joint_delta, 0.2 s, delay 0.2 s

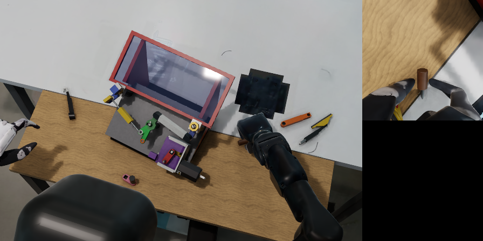R joints -62 -35 72 26 -20 5 23, 543 -148 5, 0 2 -100, 79 62 1, 18, tips 1 91 168, 1 133 180, -12 97 120, -32 101 120, -51 103 119. L joints 4 30 46 -43 16 3 -49, 312 323 217, 53 -51 -68, 82 8 57, 34, tips -13 107 156, -14 163 161, 5 116 106, 20 117 104, 41 119 105. Camera -16 -147 1315, 39 13 -91, 31 -95 0

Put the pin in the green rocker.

R497496498493502503505482t500502499i500497499 L500500500500500500500506t500500500i500500500m500500500
